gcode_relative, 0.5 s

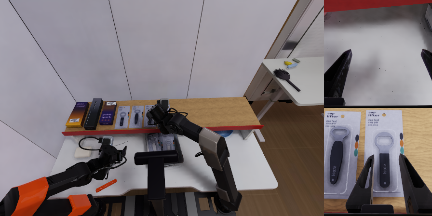R 384 -44 201, 81 -1 -58, -2 -100 0, 31. L 238 209 139, 81 -8 -58, -10 -100 0, 92. Camera -106 -14 840, 64 -2 -77, -5 -100 -1

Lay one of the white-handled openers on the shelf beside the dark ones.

T1 G91 G1 X-52.7 Y-13.0 Z5.5 A-0.4 B-2.0 C4.1 S92.6
T2 G91 G1 X0.0 Y0.0 Z0.0 A0.0 B0.0 C0.0 S93.0
